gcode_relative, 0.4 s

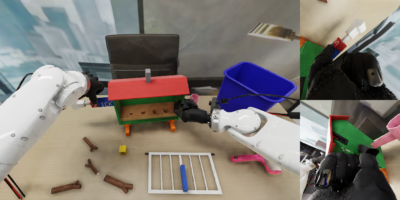R 586 -140 159, 96 11 -26, 12 -99 0, 5, tips -12 -145 197, -11 -153 191, -21 -125 110, -6 -125 109, 8 -117 98. L 585 236 186, 1 3 -100, 99 13 1, 43, tips -24 116 208, -10 170 203, -19 123 108, -9 124 94, 8 116 92. Camera 166 -8 612, 69 1 -72, 1 -100 0

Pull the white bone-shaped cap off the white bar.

T1 G91 G1 X0.9 Y-0.3 Z1.4 A0.1 B-0.1 C-0.1 S0.0
T2 G91 G1 X-6.9 Y67.5 Z11.5 A-1.6 B0.5 C-0.2 S46.1
